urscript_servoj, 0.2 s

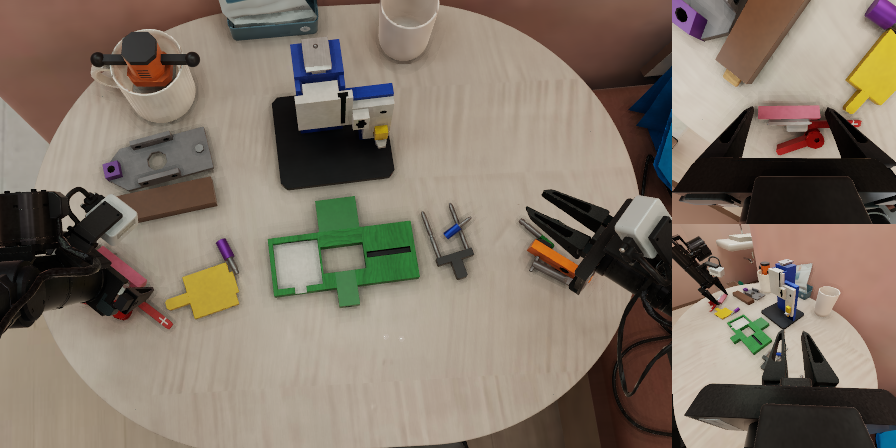R joints -3 103 -21 -67 48 -14, 361 -211 175, 66 73 -21, 74 -67 0, 18. L joints 0 115 -54 10 -15 40, 356 288 16, 28 -25 -93, -65 -76 1, 94. Camera 159 26 910, 26 -1 -97, -6 -100 0
servoj([-0.0449, 1.8022, -0.3742, -1.1640, 0.8455, -0.2363]) # right
rq_move(209) # right
servoj([0.0075, 2.0121, -0.9390, 0.1689, -0.2607, 0.6942]) # left
rq_move(19) # left

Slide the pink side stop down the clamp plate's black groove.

servoj([0.0068, 2.0121, -0.9382, 0.1686, -0.2596, 0.6942]) # left
rq_move(119) # left
